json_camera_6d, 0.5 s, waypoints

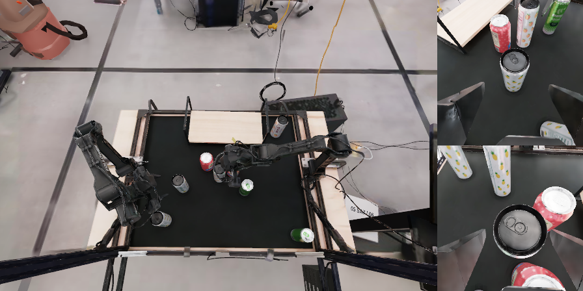R 13 111 926, -70 32 64, -7 -92 39, 80. L -238 169 846, 62 -4 78, 48 80 -35, 80. Camera 1032, 0 -40 -92
{"right": {"position": [0.013, 0.111, 0.926], "rotation": [-0.715, -0.229, -0.660, -0.066, -0.918, 0.390], "gripper": 0.080}, "left": {"position": [-0.238, 0.169, 0.846], "rotation": [0.614, -0.596, -0.517, 0.484, 0.802, -0.349], "gripper": 0.080}}

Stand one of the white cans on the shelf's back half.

{"right": {"position": [0.002, 0.114, 0.933], "rotation": [-0.710, -0.231, -0.665, -0.065, -0.919, 0.389], "gripper": 0.043}, "left": {"position": [-0.238, 0.169, 0.846], "rotation": [0.614, -0.596, -0.517, 0.484, 0.802, -0.349], "gripper": 0.080}}
